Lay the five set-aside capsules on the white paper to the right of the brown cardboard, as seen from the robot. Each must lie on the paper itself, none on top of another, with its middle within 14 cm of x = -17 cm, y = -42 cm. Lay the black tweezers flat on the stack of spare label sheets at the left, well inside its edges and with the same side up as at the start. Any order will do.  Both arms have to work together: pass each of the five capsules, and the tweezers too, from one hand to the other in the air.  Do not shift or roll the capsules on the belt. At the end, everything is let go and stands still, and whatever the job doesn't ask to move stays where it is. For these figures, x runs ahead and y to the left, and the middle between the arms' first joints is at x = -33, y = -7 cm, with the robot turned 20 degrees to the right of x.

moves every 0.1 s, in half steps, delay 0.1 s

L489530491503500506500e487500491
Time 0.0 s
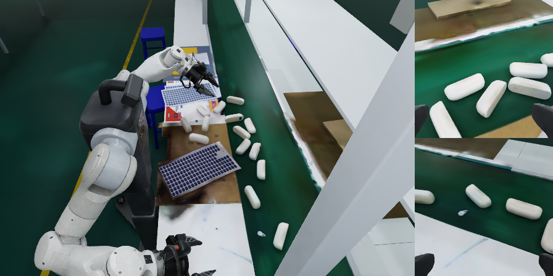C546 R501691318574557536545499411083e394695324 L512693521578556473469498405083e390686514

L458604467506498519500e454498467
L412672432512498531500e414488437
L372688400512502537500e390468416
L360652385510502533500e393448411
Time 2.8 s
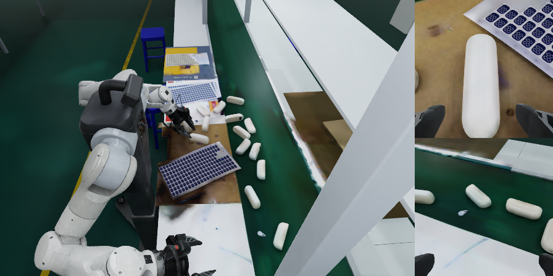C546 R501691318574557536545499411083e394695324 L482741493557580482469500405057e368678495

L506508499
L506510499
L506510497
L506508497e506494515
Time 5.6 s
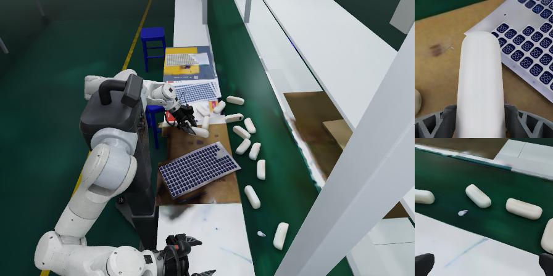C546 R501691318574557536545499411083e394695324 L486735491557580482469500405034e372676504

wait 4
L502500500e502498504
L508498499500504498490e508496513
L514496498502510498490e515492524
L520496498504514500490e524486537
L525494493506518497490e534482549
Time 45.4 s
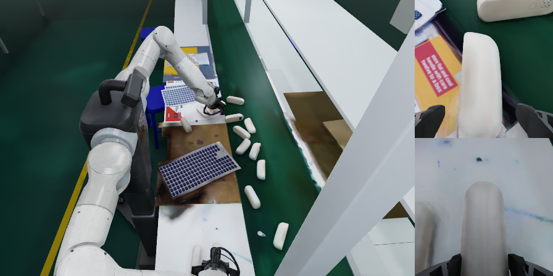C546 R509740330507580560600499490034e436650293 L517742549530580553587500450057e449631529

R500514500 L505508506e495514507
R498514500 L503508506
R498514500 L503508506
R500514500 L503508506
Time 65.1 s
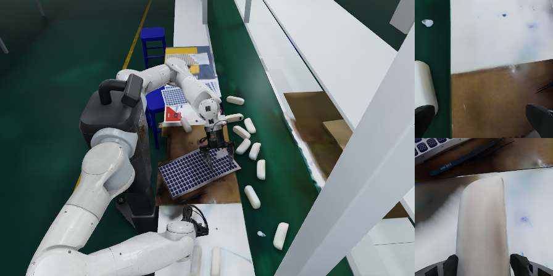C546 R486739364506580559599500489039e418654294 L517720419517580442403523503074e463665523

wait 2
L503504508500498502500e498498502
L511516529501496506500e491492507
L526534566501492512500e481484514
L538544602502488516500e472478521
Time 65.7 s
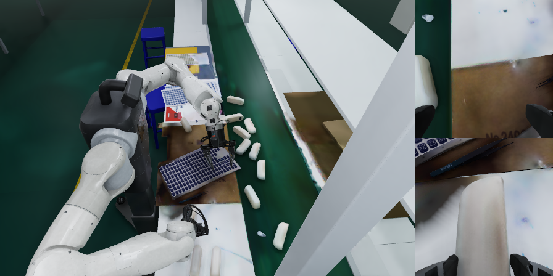C546 R485738365506580560599500489039e418654294 L519723425515580442402519501074e460663524

L546550638502482520500e463472526
L544550670500478520500e455470527
L537544699498474518500e445470528
L522538725498470514500e439470527
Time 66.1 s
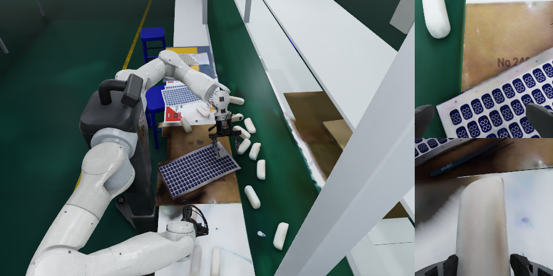C546 R485738365506580560599500489039e418654294 L527732458511582443401505488074e451658530

L501528741495468511500e432472526
L474518753495468509500e428476522
L448510751496468504500e427482516
L420506739498468502500e427488512
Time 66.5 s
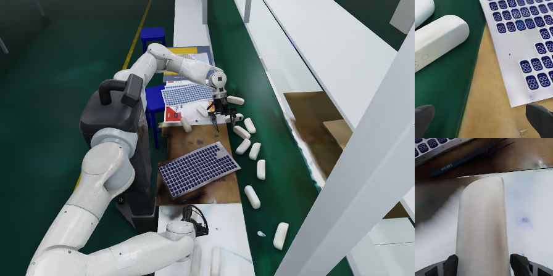C546 R485738365506580560599500489039e418654294 L522735508518580443405498468074e438653534

L398504715500472500500e430492508
L386502686500476498500e438496503
L385502654502478498500e446498500
L393504621504482500500e456500499
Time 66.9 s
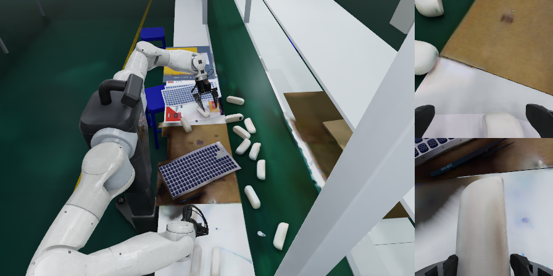C546 R485738365506580560599500489039e418654294 L499736546529579446412499452074e425652535

L417502582502488500500e468502498
L449502546500494500500e482504498
L480500518e492504499
L496500504
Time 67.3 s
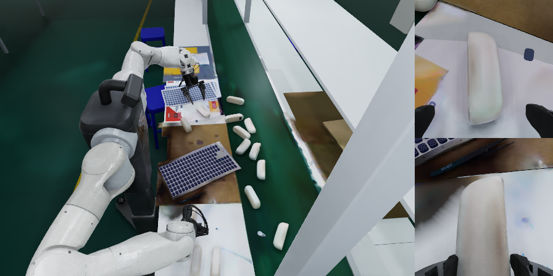C546 R485738365506580560599500489039e418654294 L488736557531580448415500448074e420652535

hold
hold
hold
hold
L498502498500498500483
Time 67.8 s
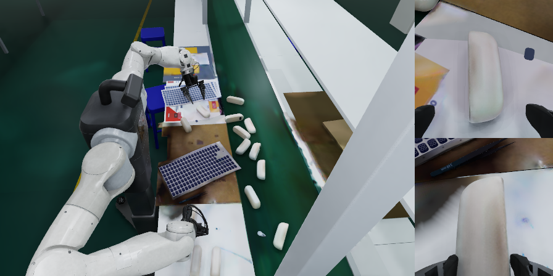C546 R485738365506580560599500489039e418654294 L488736558532580448415500448074e420652535

L499504494500496500483
L501506492500496500490
L505504489
L503504492500498500500
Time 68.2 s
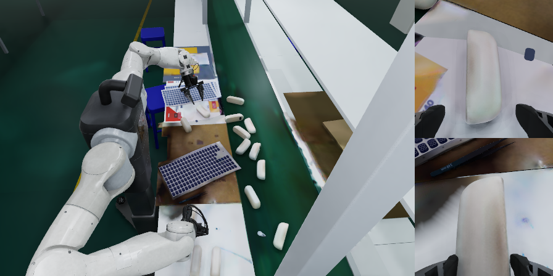C546 R485738365506580560599500489039e418654294 L488737556533580449416500446057e418652535

L503504492500496500500
L501504492
L503504492500496500500
L503504492
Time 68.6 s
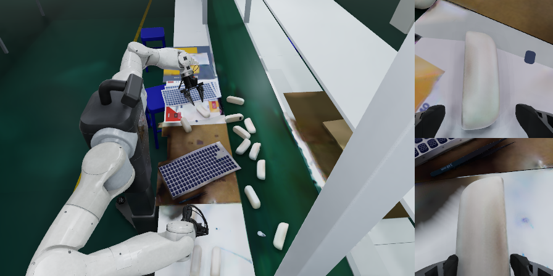C546 R485738365506580560599500489039e418654294 L488738555533580450417500444057e417652535

L501502494
hold
hold
hold
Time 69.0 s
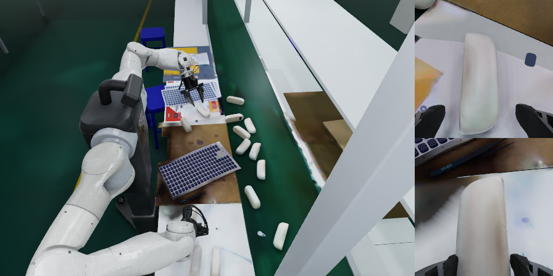C546 R485738365506580560599500489039e418654294 L488738554534580450418500443057e416652535

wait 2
R500504500 L505510493
R500508500 L509520487
R500508500 L506520485
R500510498 L503514490
R502512498 L503510492
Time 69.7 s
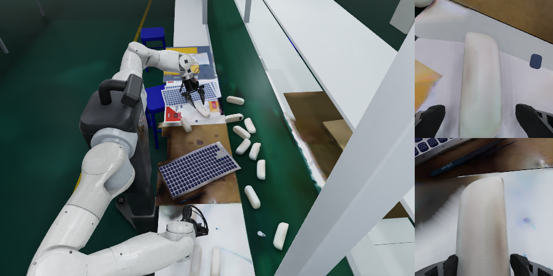C546 R485740365506580560599500490039e419654294 L490742552534580451418500443057e417652535

R502514498 L503508492
R500514500 L503508492
R500514498 L503510494
R500514498 L503510492
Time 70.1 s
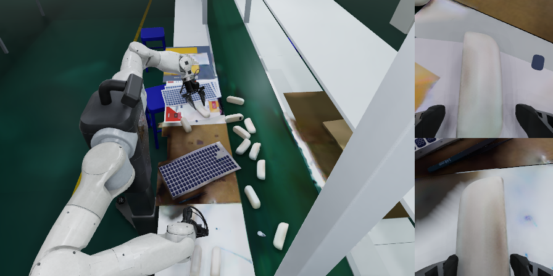C546 R485742365506580560599500490039e420654294 L490743551534580451418500443057e418652535

R500514498 L503510494
R500514498 L503510494
R500514498 L505510491500500500490
R500514498 L503512492500500500490
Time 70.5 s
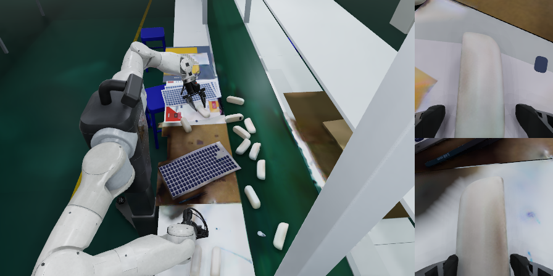C546 R485744365506580560599500489039e422654294 L492745550535580451418500443053e419652535

R500516498 L503514490500500500495
R500518498 L505514491
R500510498500500500515 L503508494498500500475
R500504498500500500515 L500502496500500500475
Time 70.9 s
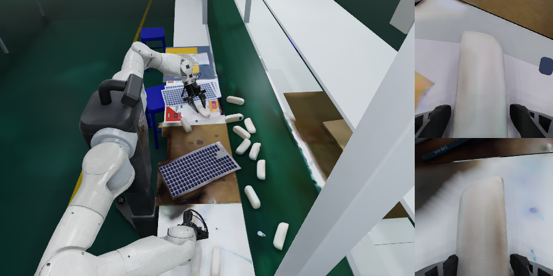C546 R485747365506580560599500490040e424653293 L492747549535580451418501443043e419652535

R500498498500500500510 L498496500500500502486
R500494498 L498494498500502502487
R501484494 L500482500500500500487
R501476490 L502474500500500498487
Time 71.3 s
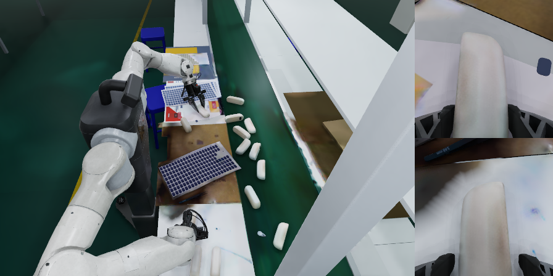C546 R485745365506580560600500490052e422654294 L492746549534580451418500443037e418652535

R503472488 L504470500
R503472488 L504470498
R505474489 L502472498
R505474489500500500531 L502472498
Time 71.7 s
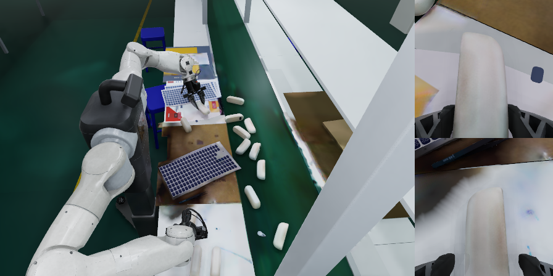C546 R485740363506580560599500490052e417654294 L492740549534580451418500443037e415653535

R503472490500500500531 L504470498
R503474490500502498518 L504470500
R504484496 L504484500
R504494498 L502494500
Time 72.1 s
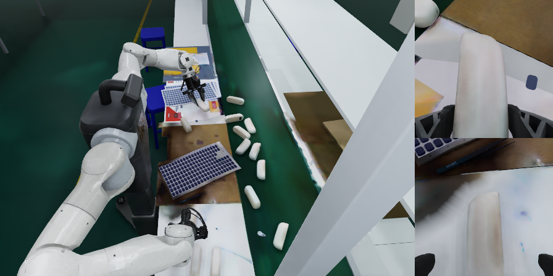C546 R485735361506580560599500490082e414654295 L492735549535580451418500443037e412653534

hold
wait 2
L517498486e508498501
L559492449500508500490e529496505
L610486391502518498490e559494507
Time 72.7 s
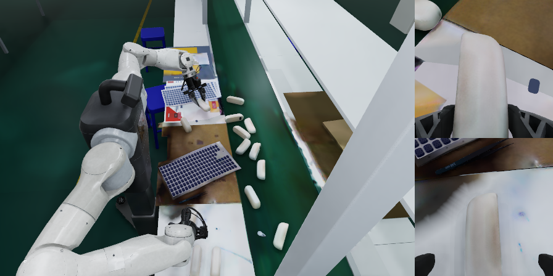C546 R485735361506579560599500490082e413654295 L497735545533580451417500444037e416652535

L646480328504528496490e581494507
L641484269506534495490e599498501
L617484221505540493490e610502492
L575480189505544491490e617508483
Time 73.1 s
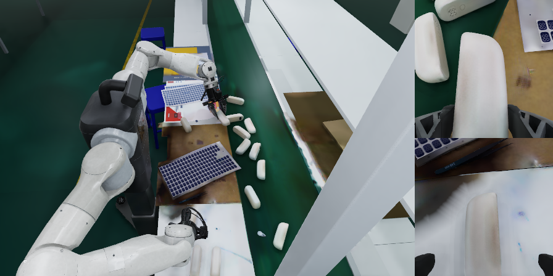C546 R485735361506580560599500490082e413654295 L526731502526582448407506462037e434652534

L526474181505544489490e615518471
L476470197505544487490e607524464
L443462233502542484490e594528459
L427460285498534484490e574528459
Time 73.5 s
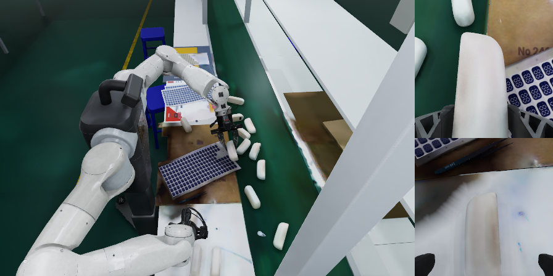C546 R485735361506580560599500490082e413654295 L526725440518582445402516491037e455655528

L432464347497526488490e554522466
L452476411497516492490e532514478
L480490466500506496490e511506491
L495500493
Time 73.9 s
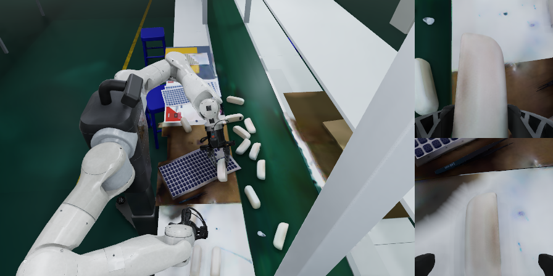C546 R485735361506580560599500490082e414654295 L517720419517580442403522503037e464659523

hold
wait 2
R506500501498500500500e510498497
R525496507496500496500e531492492
R550490518493498493500e557486487
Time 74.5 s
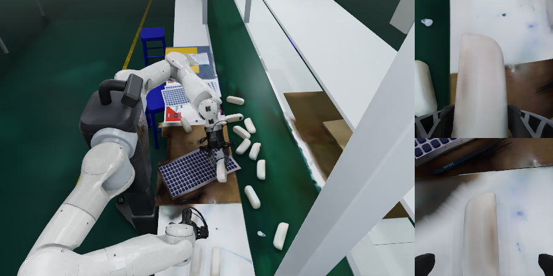C546 R487735361507580559599499489082e418653295 L517720419517580442403522503037e464659523

R568484535491496489500e583484487
R583478557492496487500e604484490
R584476583494494485500e619490499
R578474606498492484500e626500510
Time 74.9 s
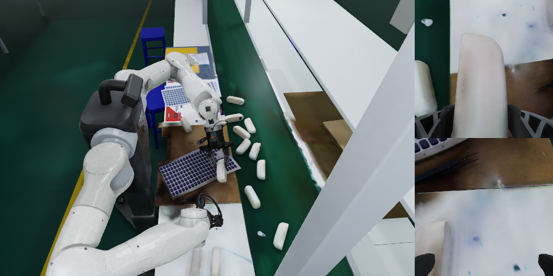C546 R502731370513582555599491491082e433651293 L517720419517580442403522503037e464659523

R565470626502492486500e623512522
R551466633507492487500e614520531
R531466633509492489500e601526539
R517468617509494491500e581528539
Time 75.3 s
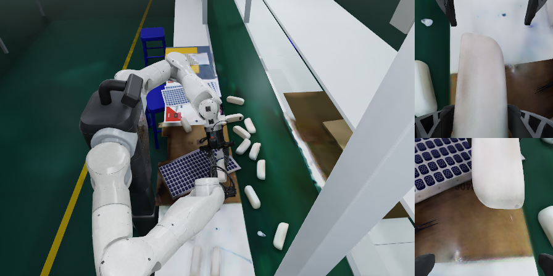C546 R516724399519579558598480496082e459654298 L517720419517580442403522503037e464659523

R506474592509496495500e558524532
R502484556508498497500e535516520
R500496520e513508509
hold
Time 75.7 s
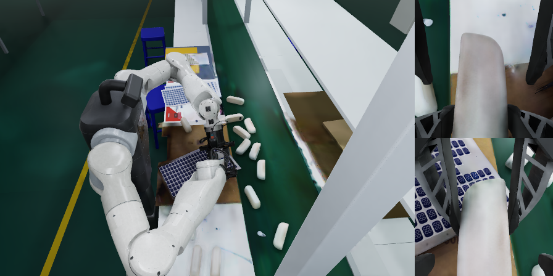C546 R516720412520576562597477497082e469657303 L517720419517580442403522503037e464659523

hold
hold
hold
R500500500500500500460
R500500500500500500460
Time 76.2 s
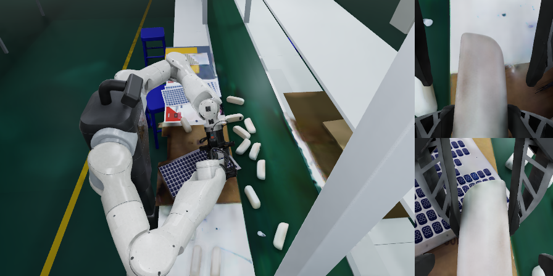C546 R516720412520575563597477496069e469657303 L517720419517580442403522503037e464659523

R500500500500500500460
R500500500500500500474
R500500500500500500487
R500500500500500500487
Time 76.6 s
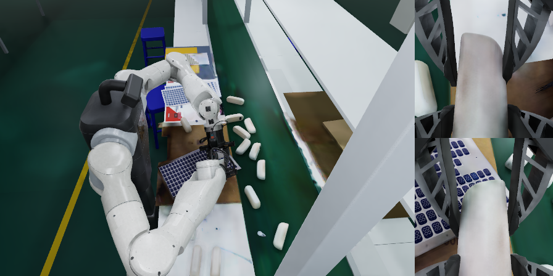C546 R516720412520575563597477496037e469657303 L517720419516580442403522503037e464659523

R500500500500500500487
L500498500500500500538
L500498500500500500538
L500500500500500500528
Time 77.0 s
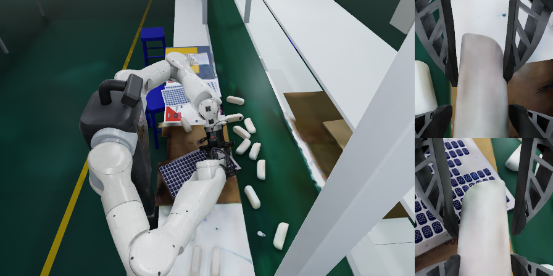C546 R516720412520576562597477496037e469658303 L517720419517580442403523503066e464659523

L500500500500500500508
hold
hold
R500508484502502504490e487502493
R499530440506506513490e449504474
